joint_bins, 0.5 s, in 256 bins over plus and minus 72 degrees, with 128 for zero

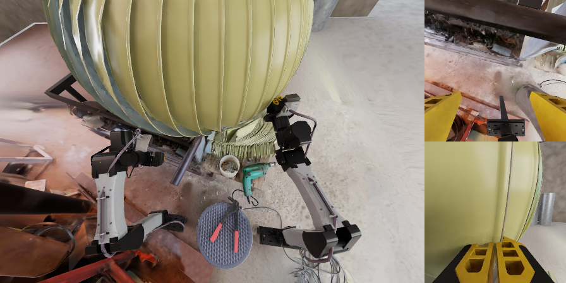R joints 17 92 88 20 4 -1, 490 -167 484, 94 23 27, 24 -97 0, 0. L joints 13 76 97 -84 6 13, 272 358 297, 46 1 -89, 0 -100 -1, 94. Camera 53 5 887, 48 11 -87, 12 -99 -6

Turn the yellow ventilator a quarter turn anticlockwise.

112 149 152 127 102 136 0 128 128 128 128 128 128 255
